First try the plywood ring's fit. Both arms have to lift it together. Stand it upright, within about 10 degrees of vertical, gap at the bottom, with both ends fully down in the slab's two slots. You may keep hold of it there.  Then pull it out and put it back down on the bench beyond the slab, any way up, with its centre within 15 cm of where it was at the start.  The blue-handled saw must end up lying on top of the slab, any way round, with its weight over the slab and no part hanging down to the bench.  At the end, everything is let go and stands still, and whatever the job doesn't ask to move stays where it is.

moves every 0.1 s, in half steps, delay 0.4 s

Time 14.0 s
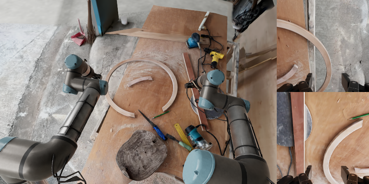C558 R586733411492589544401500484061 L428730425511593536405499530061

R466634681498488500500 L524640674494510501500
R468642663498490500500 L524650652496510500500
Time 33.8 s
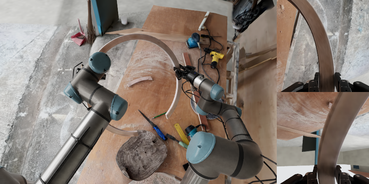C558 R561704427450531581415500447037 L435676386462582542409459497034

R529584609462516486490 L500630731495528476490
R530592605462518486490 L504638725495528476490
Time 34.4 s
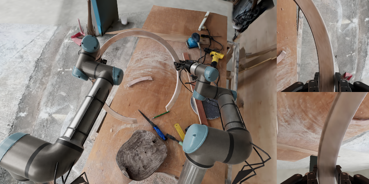C558 R567718449461554575410496456037 L434698428484589543405474517034

R520642572460516488490 L511698670495520474490
R515656561458514489490 L511714646493518475490
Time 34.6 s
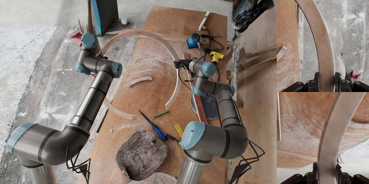C558 R569725456467562571408496461037 L435709444493590543405481524034

R512668553458512489490 L509726628491514477490
R507682541461510490490 L505736600488510479490
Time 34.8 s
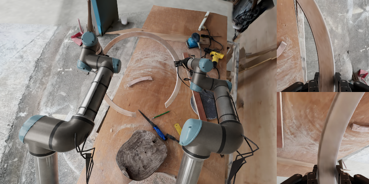C558 R571730460470567568407495464038 L436716453498591542405485528034

R504694532463508490490 L505746576484508482490
R500688520469506492490 L502732550482504486490
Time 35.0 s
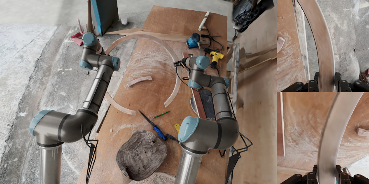C558 R572739465474573563406494467038 L436728464505591541406491532034

R499680512473504495490 L499716530483504490490
R497652506481502496490 L500676516487502493490
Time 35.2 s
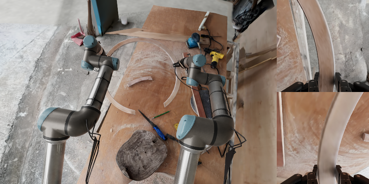C558 R573751469478580555404494471038 L437745473512592538407497536034

R496626504488500497490 L499640508492500497490
R496596502494500499490 L498602504
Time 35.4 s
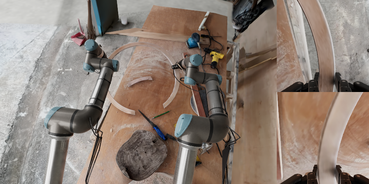C558 R574763471481585549404494473038 L438760478516593534407502537034

R496572502 L498572504
R496546502 L498544504
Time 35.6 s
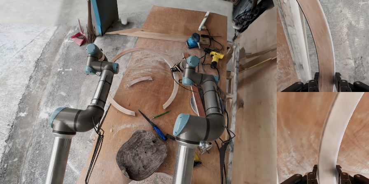C558 R574771471482587546404493474038 L438769479518593532407505538034

R496528502 L498528502
R496516500 L498516502
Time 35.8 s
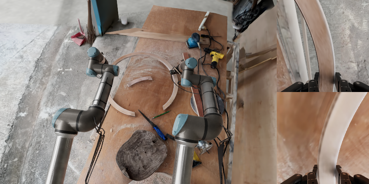C558 R574780471482589543404493475037 L438780479519594529408507538034

R496512500 L498510502
R496508500 L498506502
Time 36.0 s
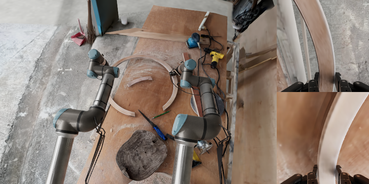C558 R574783471482589542404493475037 L438783479519594529408507538034

R496506500 L498504502
R496502500 L498502502
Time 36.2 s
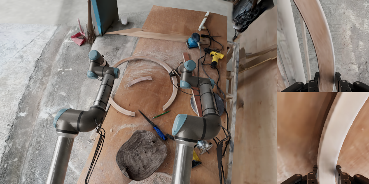C558 R574785471482589542404493475037 L438785479519594529408507537033

hold
hold
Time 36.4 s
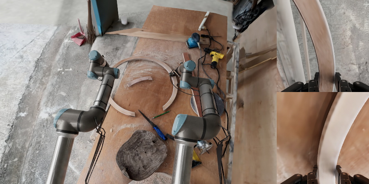C558 R574786471482589542404493475037 L438786479519594529408507537033

R498496500
R498496500
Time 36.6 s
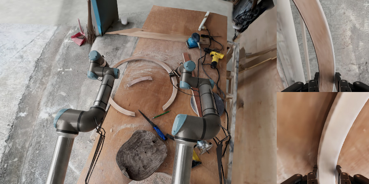C558 R574786471483589542404493475037 L438786480519594529408507537033

R500496500
R500496500500500500521 L500500500500500500524
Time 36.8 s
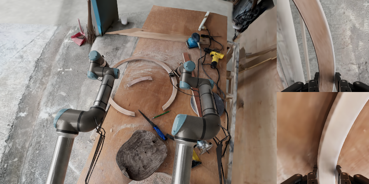C558 R574786471483589542404493475037 L438786480519594529407507537033

R500496500500500500521 L500500500500500500524
R500494500500500500521 L500500500500500500524
R500494500500500500521 L500498500500500500524
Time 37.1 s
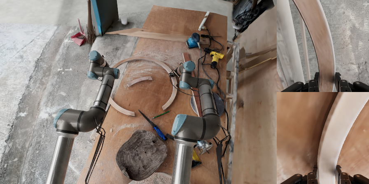C558 R574786471483589542404493475037 L437786480518594529407507537033

R506464485500500500518 L495470491500502500522
R515434470 L490440481500502500507
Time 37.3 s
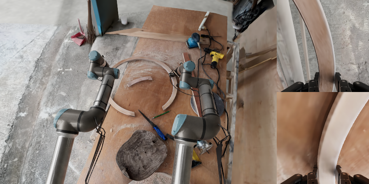C558 R574786471483589542404493475037 L437786480518594529407507537033

R519392441498498500500 L478396464
R523358417 L466356452
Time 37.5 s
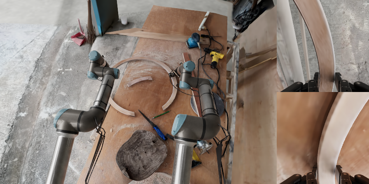C558 R573786471483589542404493474057 L437786480518594529407507537050

R506364377492492499500 L444344430
R488376342486486500500 L425342412
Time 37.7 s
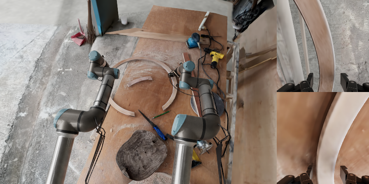C558 R573785470482589542404493474058 L437785479518594529408507537057

R467408315480480498500 L405356394
R448434297474476499500 L390370382
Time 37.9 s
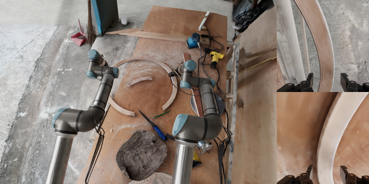C558 R574779467482589542404493474058 L436779477519594529408507538057

R437454288471474497500 L379382373
R429468283470472497500 L372392368
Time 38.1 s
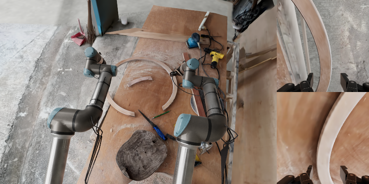C558 R575770460482590540404493473058 L433769473519594529408507538057

R424474279470472497500 L372400370
R424478279468472498500 L377408375
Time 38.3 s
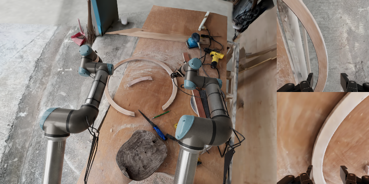C558 R572765448480592535405491469058 L427761467519594529408507538057

R424478277468472498500 L390418388
R424480277468470498500 L402426399
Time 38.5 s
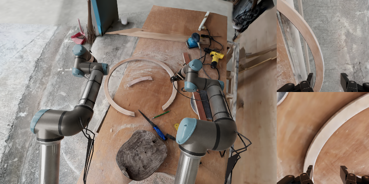C558 R568763435479594528407490464058 L419754459519594529408507538057

R424480277468470498500 L420440417
R424480277468470498500 L434450431
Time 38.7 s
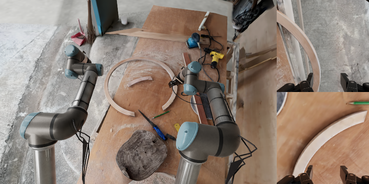C558 R563761422478595520409488459058 L411748451519594529408507538057

R426484279470472497500 L454464451
R426488279470472497500 L470476469
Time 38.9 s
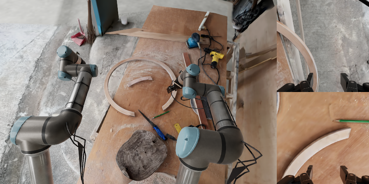C558 R559760409477597512412485455058 L405744445519594529408507538057

R430508293474476499500 L484484482
R435528304478478499500 L491490491
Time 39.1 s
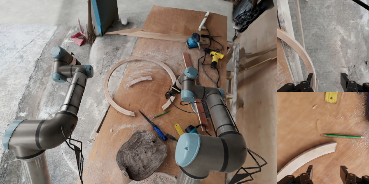C558 R555760399477597506414483452058 L401741441519594529408507538057

R445552337484484500500 L495492494
R454570364490490499500 L498494496
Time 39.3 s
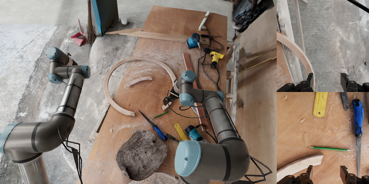C558 R549758382478597496418479447058 L398739437519594529408507538057

R466572397494494499500 L500496498
R475570420 L500496498
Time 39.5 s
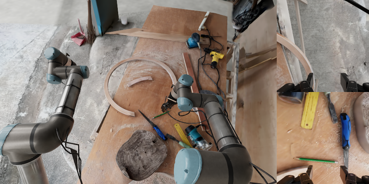C558 R546759373478597491420477445058 L397738437519594529408507538057

R484550447
R490532469
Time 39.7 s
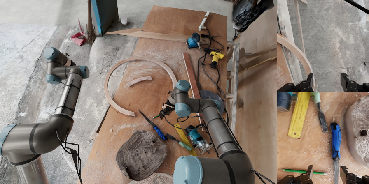C558 R541763360479597485422474442058 L397738436519594529408507538057

R496516484
R499506492
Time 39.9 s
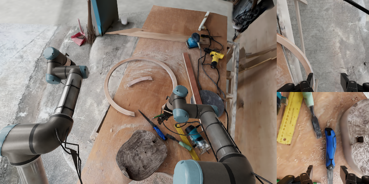C558 R539767354479596484423474442058 L396737436519594529408507538057

hold
hold
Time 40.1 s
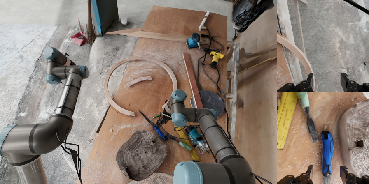C558 R538771351479596484423474442058 L396737436519594529408507538057

hold
hold
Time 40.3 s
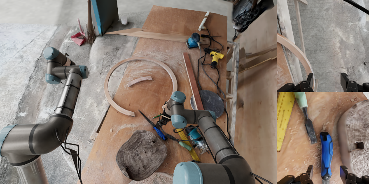C558 R538771350479596483423474442058 L396737436519594529408507538057

hold
hold
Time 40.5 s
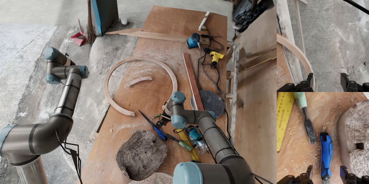C558 R538772350479596483423474442058 L396737436519594529408507538057

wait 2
R498516500502500500492
R496534498502498500492
R494552497502498500492
R491568495500496500490
R489570493
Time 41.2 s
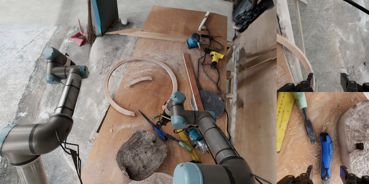C558 R538771350480597484423474442058 L396737436519594529408507538057

R487570491
R489560491
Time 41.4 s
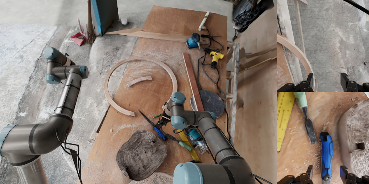C558 R538773350480597485423475441052 L396737436519594529408507538057

R489550491
R491536493
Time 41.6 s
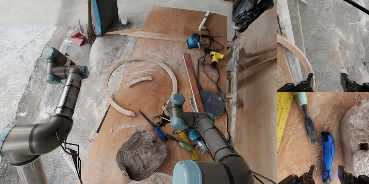C558 R538776350480597485423475441050 L396737436519594529408507538057

R493524495
R495516494
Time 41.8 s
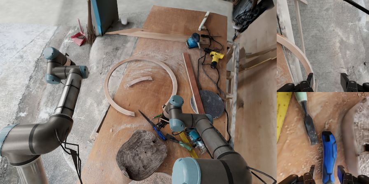C558 R537781349480597484424475440048 L396737436519594529408507538057

R498510496
R498508496500500502460
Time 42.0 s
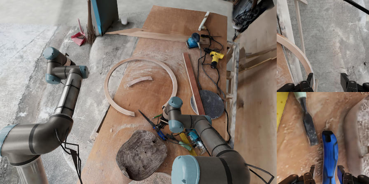C558 R536784349480597484424475440048 L396737436519594529408507538057

R498506498500500502460
R498504498500500502460
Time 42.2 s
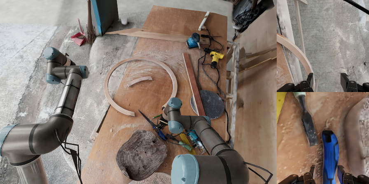C558 R536785349480597484424475440048 L396737436519594529408507538057

hold
R502500500500500500466
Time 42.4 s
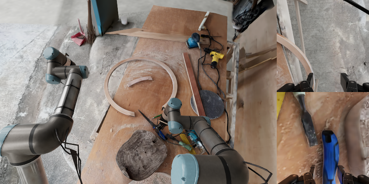C558 R536786349480597484424475440048 L396737436519594529408507538057

R502500500500500500469
R502500500500500500469
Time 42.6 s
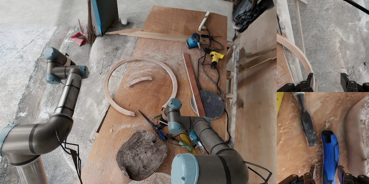C558 R536786348479597484424474440035 L396737436519594529408507538057

R502500500500500500469
R502474500
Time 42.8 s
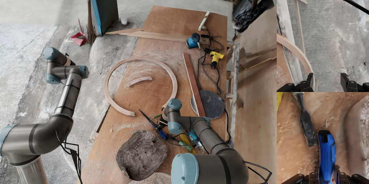C558 R536786348479597484424474440032 L396737436519594529408507538057

R502448500
R500404500
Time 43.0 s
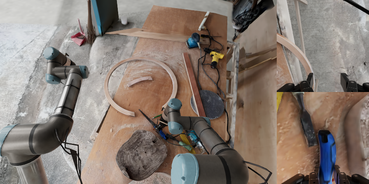C558 R536786348479597484424474440032 L396737436519594529408507538057

R500364504
R483348478
R466344450
R439382408
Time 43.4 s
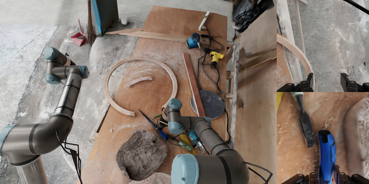C558 R536783348479596484424474440032 L396737436519594529408507538057

R417420377
R402456352
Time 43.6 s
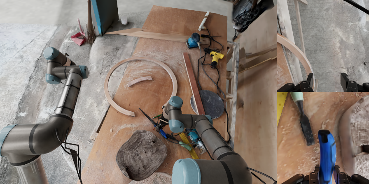C558 R536777348479596484424474440032 L396737436519594529408507538057

R393478337
R390490335
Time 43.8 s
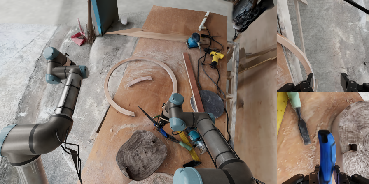C558 R533766345479596484424474440032 L396737436519594529408507538057

R392496335
R400506346
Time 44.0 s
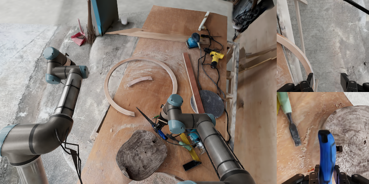C558 R528762337479596484424474440032 L396737436519594529408507538057

R407512358
R431532391
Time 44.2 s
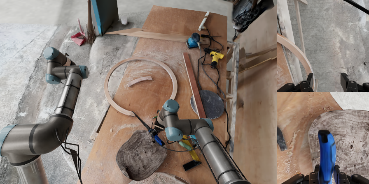C558 R521761327479596484424474440032 L396737436519594529408507538057

R451548421
R470552453
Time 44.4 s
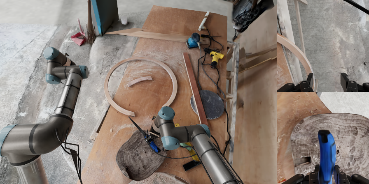C558 R515761317479596484424474440032 L396737436519594529408507538057

R483552474
R490542487
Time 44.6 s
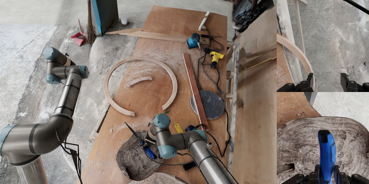C558 R510762311479597484424474440032 L396737436519594529408507538057

R495530494
R498518498
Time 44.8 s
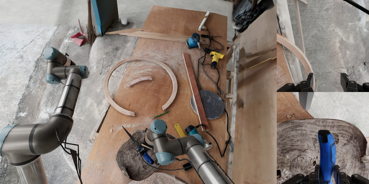C558 R506765304479597484424474440032 L396737436519594529408507538057

R500510498
hold
